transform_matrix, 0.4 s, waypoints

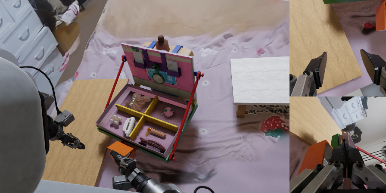R 302 129 185, 60 79 -14, 42 -16 89, 5. L 315 267 211, 20 -7 -98, -35 -94 0, 50. Camera 1 -193 860, 61 29 -74, 19 -96 -22
right matrix: -0.680 0.418 0.602 0.302 0.595 -0.164 0.787 0.129 0.428 0.893 -0.138 0.185; gripper: 0.005
left matrix: 0.917 -0.347 0.197 0.315 -0.340 -0.938 -0.072 0.267 0.210 -0.001 -0.978 0.211; gripper: 0.050

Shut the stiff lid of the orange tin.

right matrix: -0.754 0.163 0.636 0.295 0.635 -0.068 0.770 0.132 0.169 0.984 -0.052 0.163; gripper: 0.000
left matrix: 0.919 -0.344 0.192 0.313 -0.337 -0.939 -0.068 0.269 0.204 -0.002 -0.979 0.210; gripper: 0.049
